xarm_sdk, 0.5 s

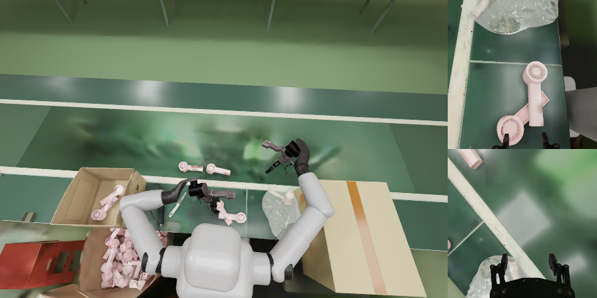R 505 -305 136, -7 28 -96, 73 -64 -24, 71. L 258 16 127, -14 -38 -92, -99 0 15, 57. Camera 72 -28 1256, 44 2 -90, 5 -100 0
right.set_servo_cartesian([504.7, -305.2, 135.5, -165.9, -9.0, 46.6])
right.set_gripper_position(850)
left.set_servo_cartesian([258.2, 16.3, 127.1, 170.5, -21.7, -86.3])
left.set_gripper_position(683)

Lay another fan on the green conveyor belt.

right.set_servo_cartesian([504.6, -305.5, 135.4, -165.9, -9.0, 46.6])
left.set_servo_cartesian([226.3, -28.6, 103.4, 171.0, -18.2, -89.6])
left.set_gripper_position(687)
